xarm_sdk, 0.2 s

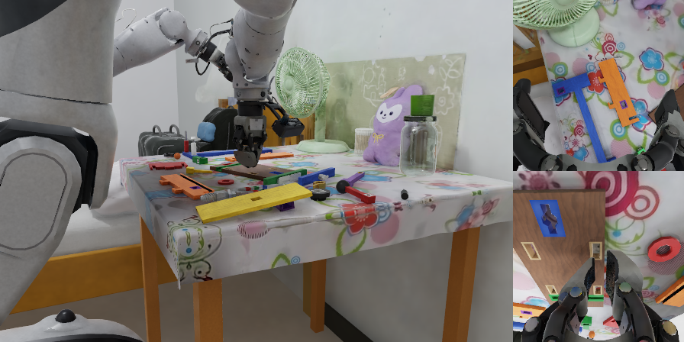R 351 33 33, 0 0 -100, -93 -37 0, 11. L 463 333 239, 79 -23 -57, -27 -96 1, 121. Camera -22 -813 207, 41 89 -20, 91 -42 0
right.set_servo_cartesian([351.2, 33.3, 33.2, -179.8, 0.0, -68.2])
right.set_gripper_position(79)
left.set_servo_cartesian([462.5, 332.8, 238.8, 179.1, -55.5, -15.2])
left.set_gripper_position(850)

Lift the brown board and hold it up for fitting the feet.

right.set_servo_cartesian([350.7, 31.2, 25.3, -179.9, 0.0, -68.3])
right.set_gripper_position(78)
left.set_servo_cartesian([462.5, 332.7, 238.7, 179.2, -55.5, -15.2])
